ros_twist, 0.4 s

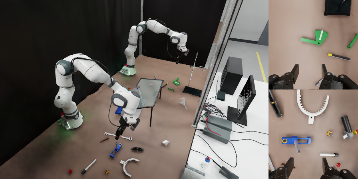R 530 -561 205, -18 -37 -91, 12 -93 36, 62. L 597 636 281, -5 2 -100, 4 -100 -2, 51. Camera 954 -1103 1122, -39 70 -60, 88 48 0

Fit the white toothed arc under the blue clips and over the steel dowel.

right_twist: {linear: {x: 0.079, y: -0.077, z: -0.043}, angular: {x: 0.22, y: -0.06, z: -0.28}}
right_gripper: {position: 0.062}
left_twist: {linear: {x: 0.000, y: 0.000, z: 0.000}, angular: {x: 0.00, y: 0.00, z: 0.00}}
left_gripper: {position: 0.051}
